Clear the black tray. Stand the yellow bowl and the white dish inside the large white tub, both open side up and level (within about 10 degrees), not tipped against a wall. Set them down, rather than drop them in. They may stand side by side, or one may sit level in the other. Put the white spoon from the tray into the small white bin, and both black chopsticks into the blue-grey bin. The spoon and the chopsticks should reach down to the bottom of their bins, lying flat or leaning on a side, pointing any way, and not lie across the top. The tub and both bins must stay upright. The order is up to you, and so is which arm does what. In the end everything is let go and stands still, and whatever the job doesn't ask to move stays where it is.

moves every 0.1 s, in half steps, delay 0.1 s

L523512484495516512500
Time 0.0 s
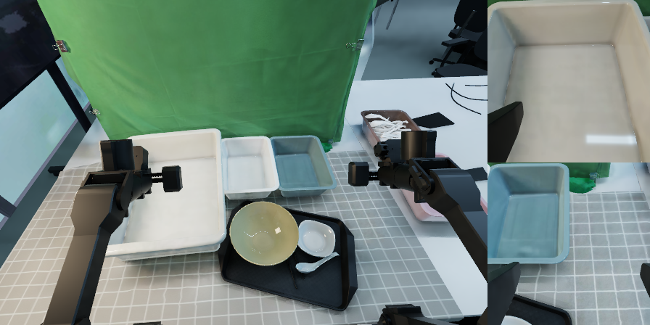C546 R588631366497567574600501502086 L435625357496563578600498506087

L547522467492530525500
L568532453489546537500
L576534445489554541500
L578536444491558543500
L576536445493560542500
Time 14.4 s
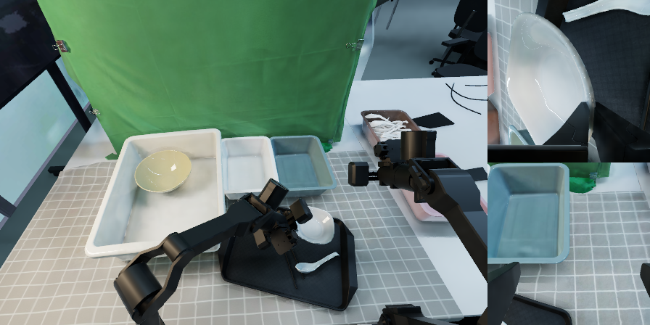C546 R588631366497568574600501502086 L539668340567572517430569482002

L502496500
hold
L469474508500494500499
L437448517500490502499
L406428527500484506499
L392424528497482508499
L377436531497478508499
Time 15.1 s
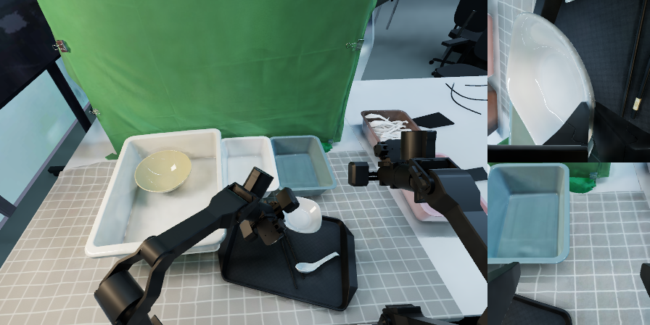C546 R588631366497568574600501502086 L526658344564574522430568476002

L369452534497476508499
R491510489493508510500 L365476536497472510499
R484520477487514519500 L363490538497470510499
R471532460476526532492 L363500538495470510499
R464540449469534538492 L361502538493470510499
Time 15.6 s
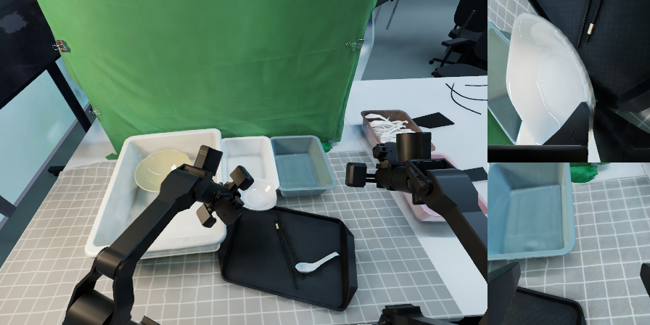C546 R584635362496573568599512493080 L489649355551579535434561457002

R456546443465540540493 L361500538493468508499
R456548441463542537500 L361498538493466508499
R455550436463546533490 L365512538492468505499
R455552434462548529500 L367522538492470505499
R453554432460550523490 L400568529494478504499
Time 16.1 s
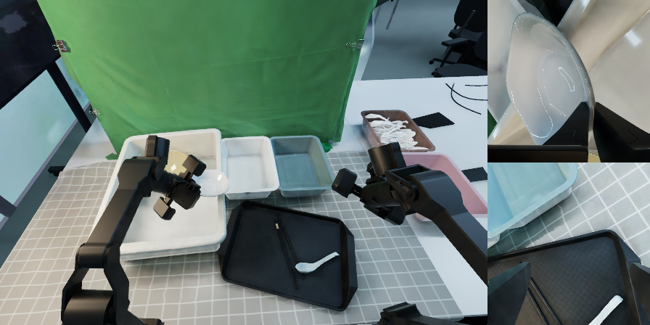C546 R574645348494588547583531453068 L458650363537584541444555438002

R451556432458554519500 L434608521496484502499
R449558428461556511490 L473638510498494502499
R447558426464556505500 L490642505
R455552436470548500492 L500622502
R462544447476538496500 L502598500
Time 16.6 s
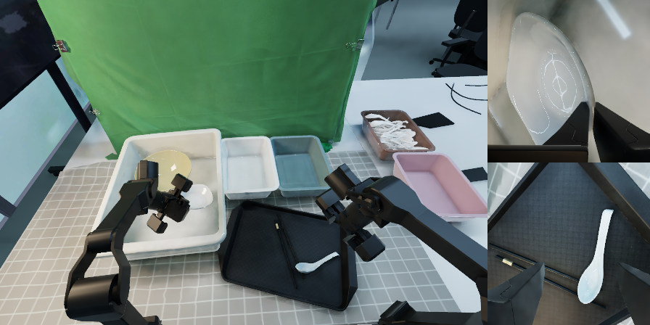C546 R561660329501599516544514411052 L446681366532585542449552432002

R480522472488520497500 L502564500
R493506491496508500500 L500544500
L500524498498500500534
L500516498498500500533
L500510498498500500526
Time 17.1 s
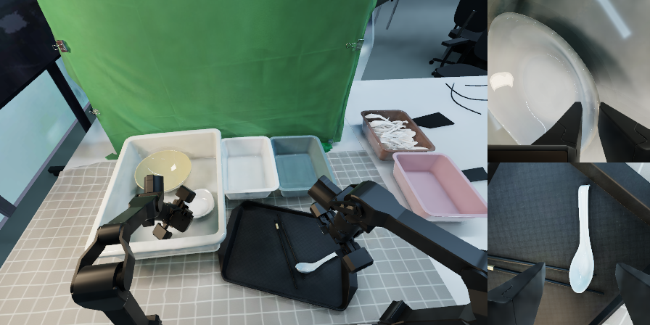C546 R559663326504599511536509407050 L446690367532585542449553432031

L500504498
hold
hold
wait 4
R518538507496498496495 L494480494500500500511
R535576515493498491495 L491458487500500500511
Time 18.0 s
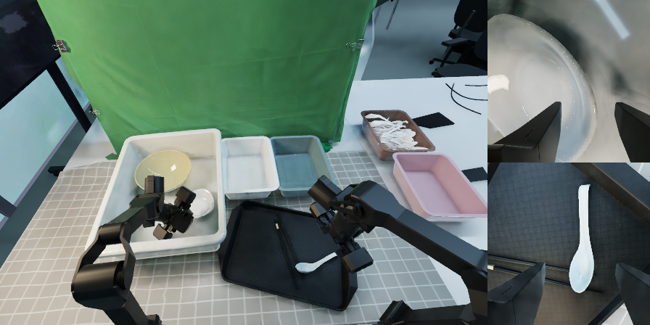C546 R560665326504599510537508407048 L446690366532585542449552432041

R545610519491500491491 L492418497500500500505
R543618519490500493500 L497392510
R527608512492500495492 L499376512
R510588507 L497376510502498500500
R500564502 L488376499502492506500
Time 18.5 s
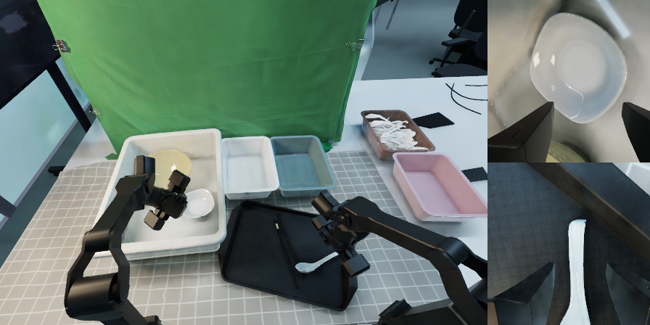C546 R568691329509600504538500408035 L445665368532585542449552432045

R500548500 L479378488501486512500
R500526500500500500465 L473396482501482516500
R500514500500500500465 L475412480501482514500
R500504502502502500480 L485452487499490508500
R502502500500502500490 L496482496
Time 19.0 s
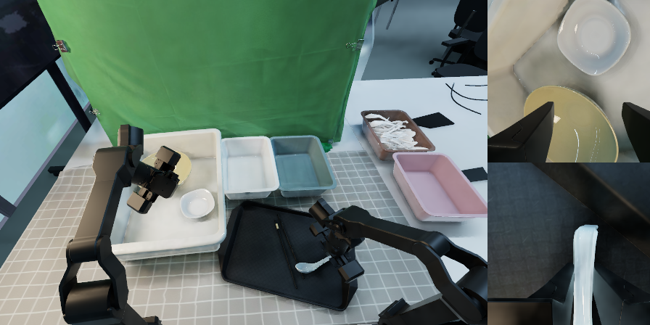C546 R568697329509600504538500408010 L440643365518588545452548426045

R502502498500500500490
R502502498500500500490
R502472498
R500444500
R495412512506500502490
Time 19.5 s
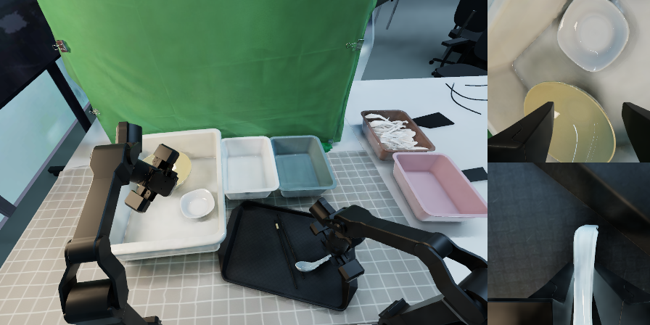C546 R568692329509600504538500407010 L439642365517588545452547426045

R493400518508500503490
R490406521510500505490
R491420519508500503490
R495454512
R500482504
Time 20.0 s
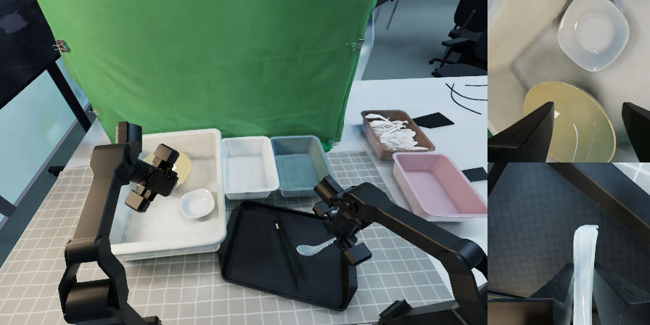C546 R565673334506599510538507408010 L439641365517588545452547426045

hold
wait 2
R480480529508480503490
R460460555514460505490
R438440582522440504490
R429434593526434502490
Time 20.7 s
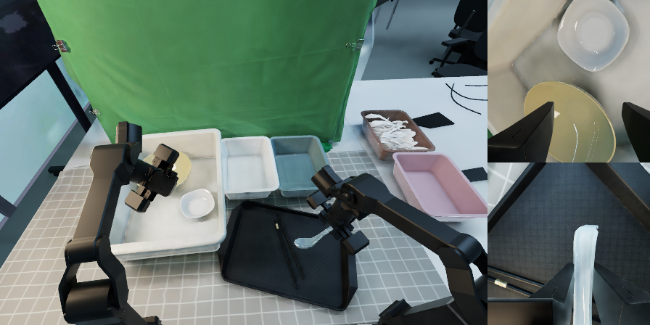C546 R559666343501598518558514419010 L439641365517588545452547426045

R420438602530430500490
R418448608532432498490
R414462612534434497490
R411470614536434495490
R409480618541438493490
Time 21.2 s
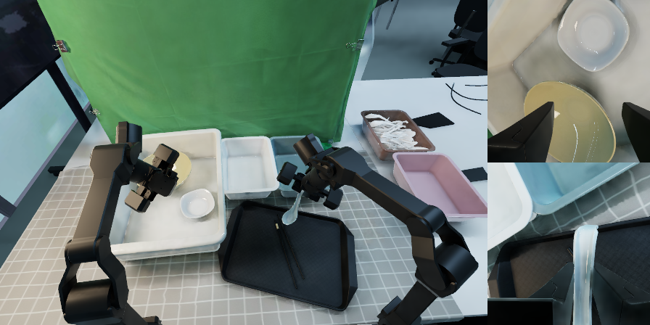C546 R540656368486592538590528465010 L439641365517588545452547426045

R409484618543442491490
R409490618543444487490
R409490618543446485490
R409488618547450483490
R411488618549452484490
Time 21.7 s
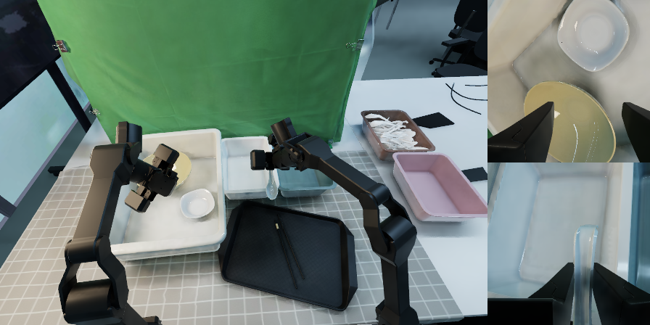C546 R517654397470577557595520523010 L439641365517588545452547426045

R420524604547460485490
R427556593545466487490
R456602557519482489490
R482622525497494490490
R496600506488500493490
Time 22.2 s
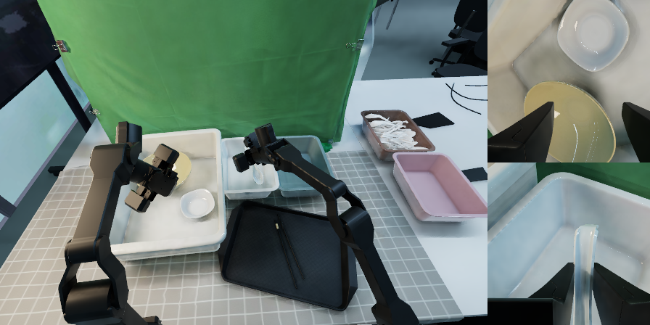C546 R501672418460564566585499552010 L439641365517588545452547426045

R498572502492500495490
R500532500498500498520
R498512500500500500520
R498504500500500500519
hold
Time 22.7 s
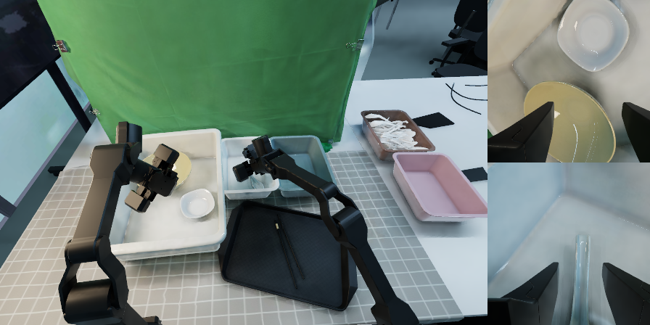C546 R501681418462567564585499552032 L439641365517588545452547426045

hold
hold
hold
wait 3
R518472473
R536446445
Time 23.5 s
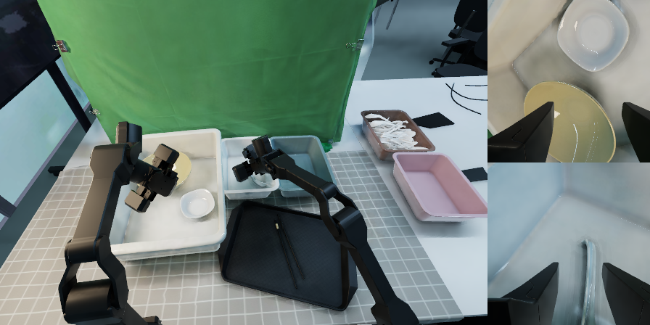C546 R502681417462567564585499552031 L439641365517588545452547426045

R549444407494506500500
R555458386488512499500
R556486370482518499500
R552502365480520499500
R550512363480520497500
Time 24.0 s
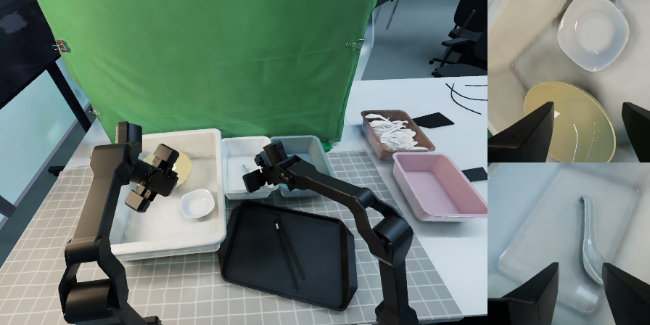C546 R513670392468572561590502545031 L439641365517588545452547426045

R550514363480520497500
R552522365482520495500
R550530365482518495500
R548548371484516493512
R545560377486516493512
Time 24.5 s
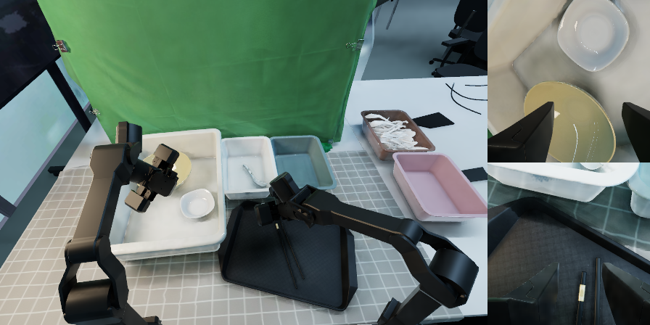C546 R527675355482583553596504527036 L439641365517588545452547426045

R543574385489514491518
R542580391489510491509
R530578418492506495508
R520570443
R510540475
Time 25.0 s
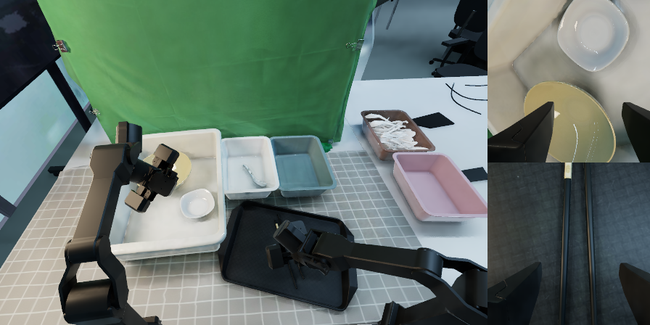C546 R535693332490587549598500519055 L439641365517588545452547426045

R503512492
hold
hold
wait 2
R500504500500498498494
R500508500500498498494
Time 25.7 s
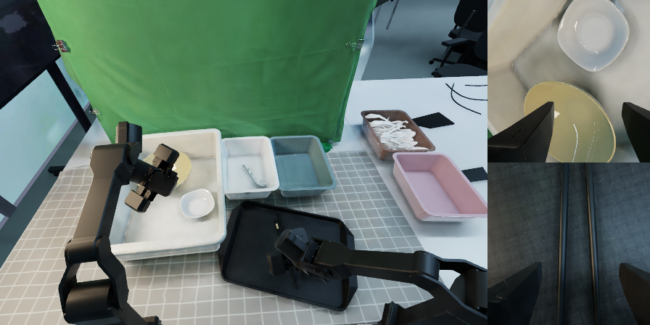C546 R535695331490587549598500520054 L439641365517588545452547426045

R500510500
R498510498500498500500
R498506498
R500508498
R500508500
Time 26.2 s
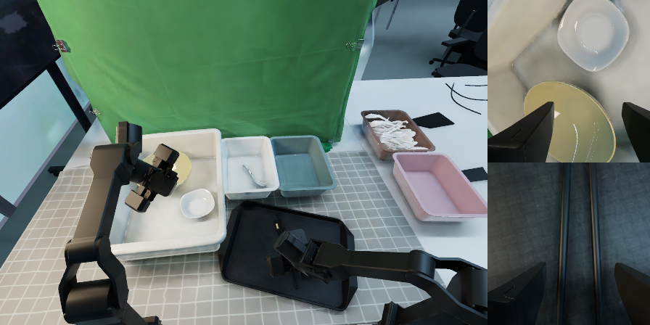C546 R535696331490587549598500521049 L439641365517588545452547426045

R500508500500498500500
R500508500
R500508500
R500508500
R500500500
